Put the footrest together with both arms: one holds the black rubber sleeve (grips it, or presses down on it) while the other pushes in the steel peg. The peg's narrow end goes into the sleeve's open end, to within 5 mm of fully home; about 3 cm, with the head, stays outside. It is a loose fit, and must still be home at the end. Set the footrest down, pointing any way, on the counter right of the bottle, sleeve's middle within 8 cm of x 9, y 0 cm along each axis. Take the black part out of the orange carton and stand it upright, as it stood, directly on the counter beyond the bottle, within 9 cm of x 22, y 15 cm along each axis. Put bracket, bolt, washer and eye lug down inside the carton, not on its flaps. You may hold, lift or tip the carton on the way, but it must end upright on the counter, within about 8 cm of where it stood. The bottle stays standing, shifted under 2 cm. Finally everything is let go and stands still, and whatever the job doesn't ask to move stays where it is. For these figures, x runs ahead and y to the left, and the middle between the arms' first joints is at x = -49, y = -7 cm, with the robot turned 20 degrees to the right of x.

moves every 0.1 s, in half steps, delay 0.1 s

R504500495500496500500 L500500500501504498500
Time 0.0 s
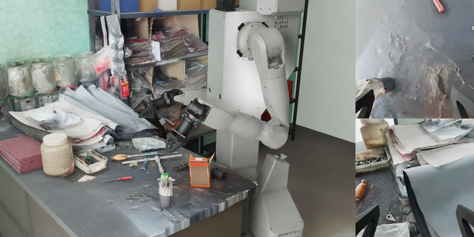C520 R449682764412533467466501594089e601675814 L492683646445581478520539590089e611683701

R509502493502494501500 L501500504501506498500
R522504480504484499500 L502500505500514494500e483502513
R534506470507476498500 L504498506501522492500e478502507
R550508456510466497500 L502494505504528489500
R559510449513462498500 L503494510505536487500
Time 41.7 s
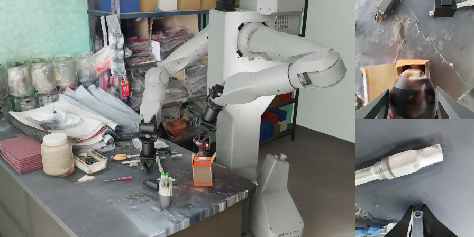C520 R469721675500600501491501400012e478644781 L525668654464593504505498600053e629585593

R504502499 L504452501
R505502498 L505468504
R505502498 L505476504
R504502499 L505486504
R504502499 L507490505
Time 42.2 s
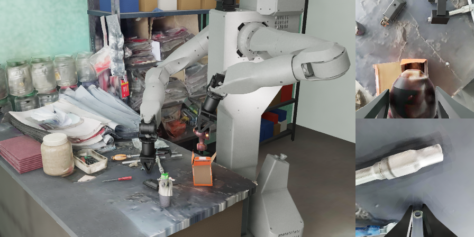C520 R469721675500600501491501400012e478644781 L525660653464593504505498600053e631580594

R504502499 L506496506
R505502498 L506498506
R505502498 L506500506
R504502499 L506500506
R504502499 L506500506
R504502499 L506500506
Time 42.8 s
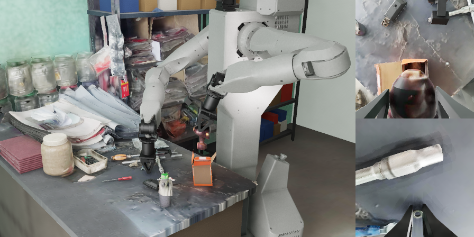C520 R469721675500600501491501400012e478644781 L525659653464593504505498600053e632579594

R504502499 L504500506
R504502499
R504502499
R503502499
R503502499
hold
R503502499
L494500494
L489502490
L477502475
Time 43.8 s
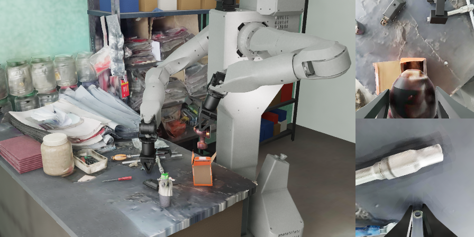C520 R469721675500600501491501400012e478644781 L525659653464593504504498600053e631580594

L466502464
L447502447
L434502436
L419502418
L410502408
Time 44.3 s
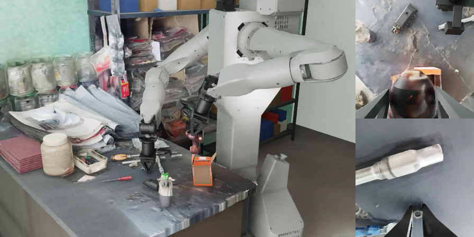C520 R469721675500600501491501400012e478644781 L515660642465594504504497600053e628583593

R503494499 L402502401
R503488499 L418502420
R503488499 L436500441
R502468501 L462500469
R498468499 L471496479
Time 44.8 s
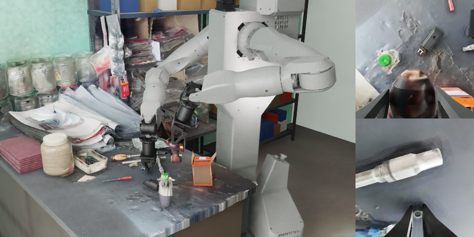C520 R471720675500600500491500400012e478644781 L498661623465594504504497600053e619591591

R494476498 L472490477
R489486500 L462484469
R487464500 L462486469
R487464500 L447486451
R500438494 L432488435
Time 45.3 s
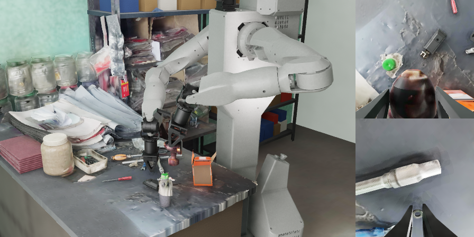C520 R473717675501600501492501400012e478643781 L495662620465593504504497600052e616591591

R515416488499498504490 L417488419e434478489
R549402477499494502490 L406488407e426476488
R567402469499494502490 L399488396e417476487
R593402459499492502490 L398486393e417476489
R608398454497490501490e480450444 L398486393e416478491
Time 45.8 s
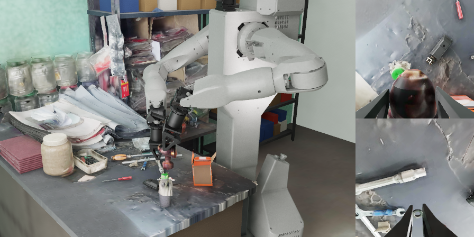C520 R485699671500600502494502400012e475638777 L488663613465594506504495600052e610590590

R612398453497488501490e477440434 L401488396e418482492
R604394454499488504490 L407488403e424488494
R598410452496492505490 L418500415e431502496
R607438456497494501490e504458423 L436510441
R600468466e507460428 L465554479
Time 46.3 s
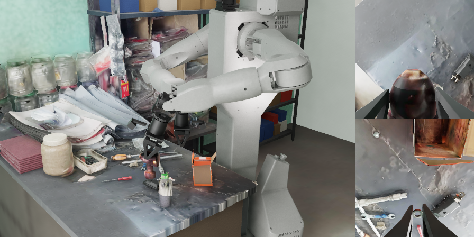C520 R512681661501600500500500400012e474630763 L470661595461592503504499600052e598590589

R585480471 L486600484
R556484469 L495618490e471552509
R542498479 L497614501e479560512
R522510491e504486478 L499610508e483560511
R506516496e498484487 L504626506e481560512
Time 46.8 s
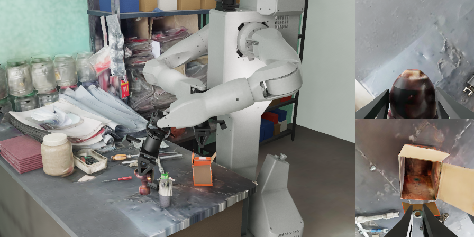C520 R529682656501600499502499400012e477628752 L467679592462593503504498600052e591596590

R496510501 L512624509e481554512
R487498495 L515608512
R489494496 L510572512
R491492497 L498534506
R492492497 L494520500
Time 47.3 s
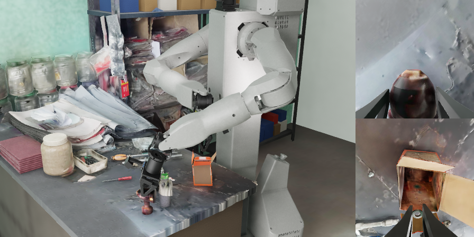C520 R529685656502600501502501400012e478628751 L469699593464593504504498600053e588604592

R492492497 L499520502
R492492499 L503522503
R490490498 L503524503
R492492499 L505522504e501518504
R494492498 L507522505e502516505
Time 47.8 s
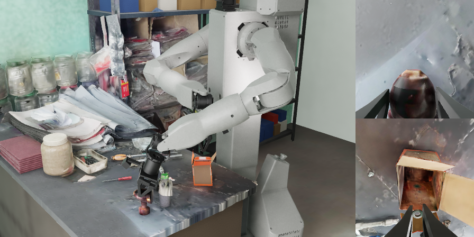C520 R529685656501600501502501400012e478627751 L467699593462592504504498600052e587605592

R494494498 L515528505
R496494499 L513522505
R496496501 L513522505
R497496501 L513522505
R497496501 L513522505
R498496499 L513520505
R496496499 L512520507
R498496499 L512520507
R497496501 L513520505
R497496501 L513520505
R497496501 L512520507
R498496499 L512520507
R496502499 L513520505499500496520
R494510498 L513520505499500496520
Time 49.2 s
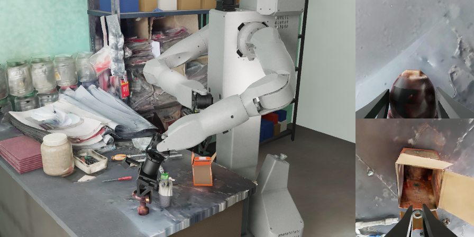C520 R529684656501600500502500400012e478628751 L467699593462592504504498600053e587606592

R492528499 L511520504499502497519
R490544498500498500490 L505510504501502498505
R494568500 L498490499
R499582504 L496480501
R501582504 L494460498
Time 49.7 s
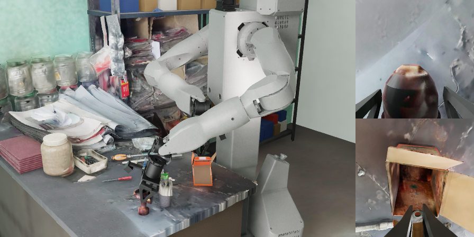C520 R526696655500600500502500400012e480632752 L470704594465594504505498600071e588606592

R503576503e540566514 L492440497
R502558501e541564515 L500416481
R508554503 L510404472
R509544512 L521414459
R502528505 L529428449
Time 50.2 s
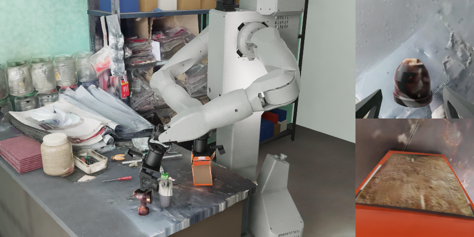C520 R527710655500600500503500400012e487642755 L471687591464593505505497600071e593601591

R499516502e524532511 L531452454
R496516505e526536511 L526464463
R505518510 L517474476
R509514512 L512478483
R506512513 L505482491
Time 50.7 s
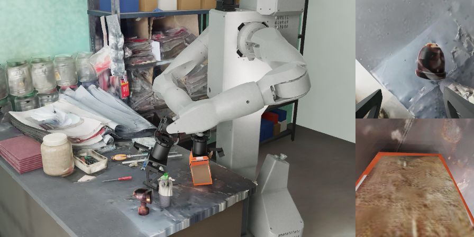C520 R525710653499600498502498400012e490647756 L477680583464593504505498600071e599597590

R506512513 L502486494
R504512512e514518507 L502490494
R504512512e514518507 L501492496
R506514513 L501494496
R504512512 L501494498
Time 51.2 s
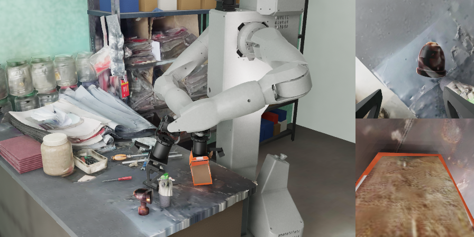C520 R526710653499600498503498400012e491648757 L477679583464593504505497600071e600596590

R504512512 L499494497
R504512512 L499494497
R505510510 L499492497
R505510510 L499494497
R504510512 L501494498
R505510510 L499494497
R505510510 L499494497
R505510510 L499494497
R504510512 L499494497
R503510510 L499492497
R505510510 L501494498
R505510510
R504510512
R505510510
R503510510
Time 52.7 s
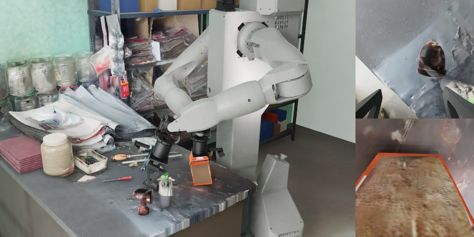C520 R526710653499600498503498400012e491648757 L477678583464593504505497600071e600596590

R503510510
R504516512
R505522510
R503520510504500499514
R505520510504500499508
R504520512504500499506
R503520514
R504520512
R504520512
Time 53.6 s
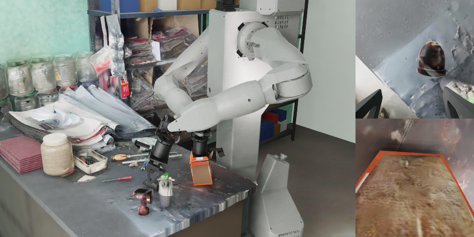C520 R526710653499600498503498400017e491648756 L477678583464593504505497600071e600596590

R504512512504500499495
R504504512504500499495
R504482512e500502506
R502462513e492494505
R499430504
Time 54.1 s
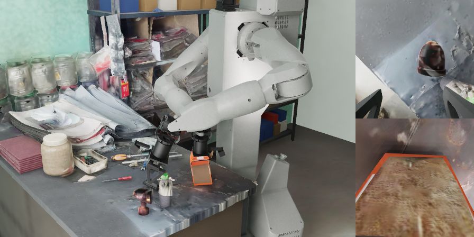C520 R527709656500600502503502400013e490647756 L477678583464593504505497600071e600596590

R498402493
R494380487
R493372485493500502500e447424475
R498390495e445416480
R492400504e446416485
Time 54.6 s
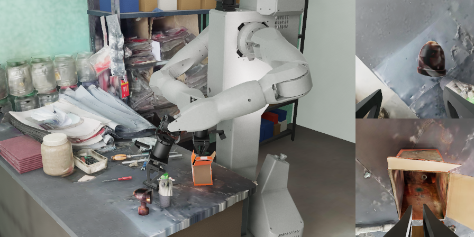C520 R527689657502600502502502400013e484641756 L477678583464593504505497600071e600596590

R487428525496498505500
R487458548
R485488582e449464565
R487504600e446462580
R481516593499496502500
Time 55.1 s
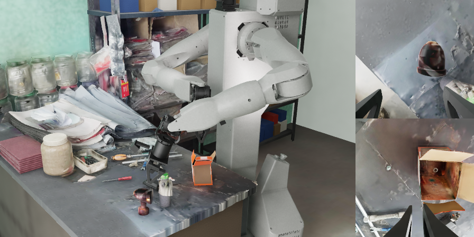C520 R528681673502600503504503400013e474630764 L477678583464593504505497600071e600596590

R474522572495494502500
R486560550495488502500
R498586540497482501500
R503592520498484499505
R500582506498490499505
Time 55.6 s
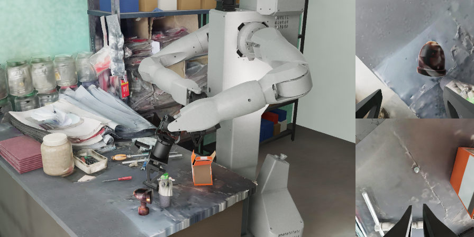C520 R524696686500600502514502401014e471632778 L477678583464593504505497600071e600596590

R495562496e533556520
R496548494497496501500e537560522
R505538498
R506534502
R499516496e524532511
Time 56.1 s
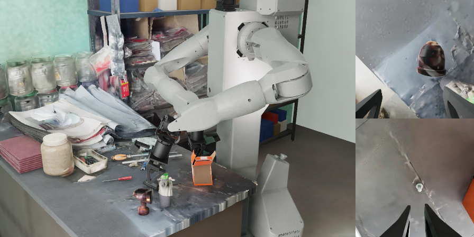C520 R525710687501600502517502402017e477643782 L477678583464593504505497600071e600596590

R494502487e524532511
R497498490
R508504503
R499494496
R495490492
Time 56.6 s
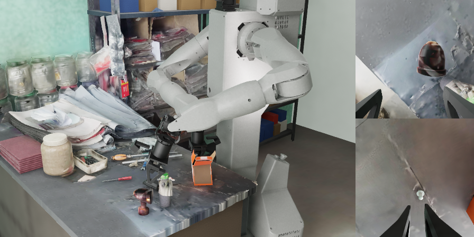C520 R525711686500600501517501402017e480647784 L477678583464593504505497600071e600596590

R496492494
R499496497
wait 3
R499506497
R499514497
R499528496
R498542495e533538510
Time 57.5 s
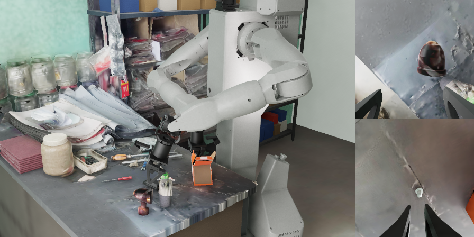C520 R523712685500600500517501401017e481648784 L477678583464593504505497600071e600596590

R499540496e538544512
R514536503
R514528509
R504516501
R497506497500502500484e515516505
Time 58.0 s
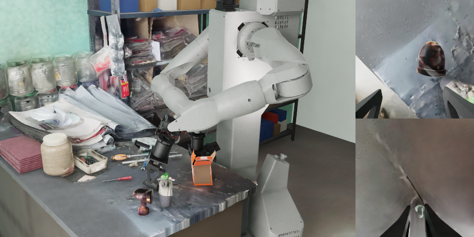C520 R524720686500600501517501402017e486654786 L477678583464593504505497600071e600596590

R499502497500500500484e515516505
R503504499500500500492
R511508506501500498492
R506504502501500498492
hold
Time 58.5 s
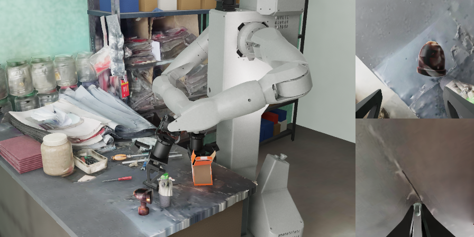C520 R523719685499600500517500402009e487655786 L477678583464593504505497600071e600596590

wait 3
R500496500
R500488500
R502468501
R503452499
R504430495e488486493
R498414487497502501492e478476484
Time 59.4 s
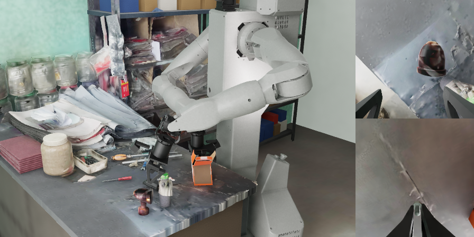C520 R524712685500600501518501402009e486653784 L477678583464593504505497600071e600596590

R501396473497506501492
R503386461499506502492
R507382445496506501492
R512388443496504501492e456422422
R513418439497504501492e458416417
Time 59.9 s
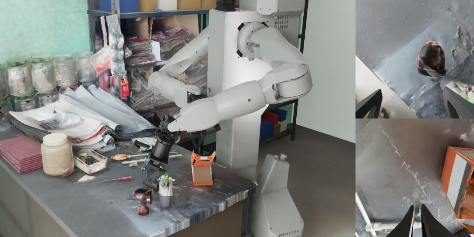C520 R525687676501600501511500401009e481645774 L477678583464593504505497600071e600596590

R508432431e465414409
R502452411e485430407
R508472407
R510500431
R514518454e507474451
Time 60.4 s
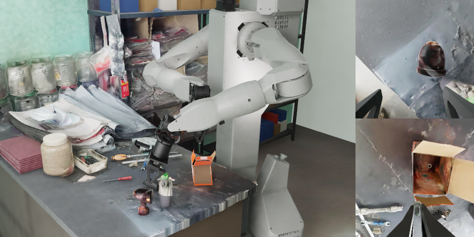C520 R526678659499600500510500401009e477631757 L477678583464593504505497600071e600596590

R509524476e498472471
R498520489
R491506488
R496510494
R499508497e495488496
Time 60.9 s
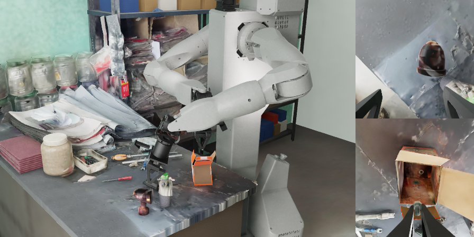C520 R527683656500600501510501401009e478629752 L477678583464593504505497600071e600596590

Re495488496
hold
R497494497
hold
hold
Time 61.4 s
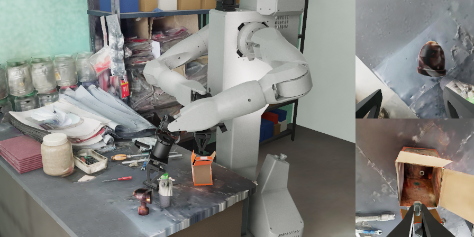C520 R527684657500600501511501401009e478629752 L477678583464593504505497600071e600596590

hold
R499506497
R499512497
R497530497
R497548497500498500492
R498570499
R502584501501496498492
R506586502
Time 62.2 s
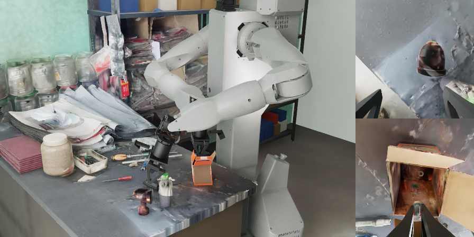C520 R525696656500600500512500401009e480633753 L477678583464593504505497600071e600596590

R506580502e538560514
R504562499e540560514
R510552502
R511540506
R502526501e524532509
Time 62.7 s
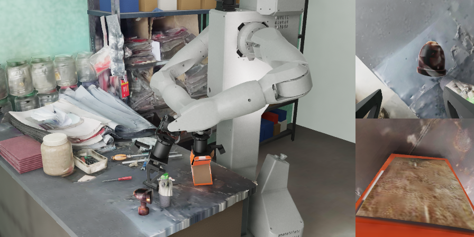C520 R527710656500600500513500401009e487643756 L477678583464593504505497600071e600596590

R497520501e526534511
R506522506
R509518512
R507514511
R507514511
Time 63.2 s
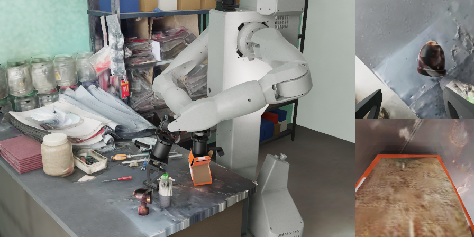C520 R525710654499600498512498401009e489646756 L477678583464593504505497600071e600596590

R507514511
R505512510
R505512510
R505512510
R505512510
R505514510
R507514511
R507514511
R505512510
R505512510
R505518510
R505524510
R505524510504500499514
R507522511504500499508e514518507
R506522513504500499506e514518509
R505524515
R505522517
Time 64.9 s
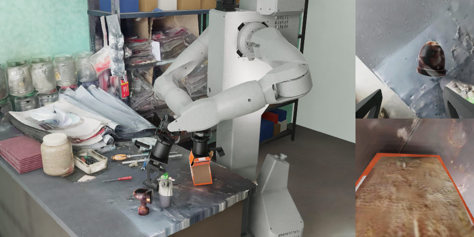C520 R526710653498600498513498401016e491648756 L477678583464593504505497600071e600596590

R505522517
R505516515503502497495
R503508514503502497495
R505486517
R503466516
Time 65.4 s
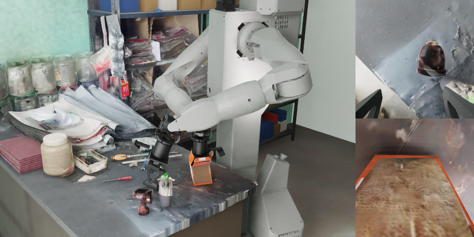C520 R526710654499600499512499401011e490647756 L477678583464593504505497600071e600596590

R499434508
R499408497
R493384489
R495382492
R494398498
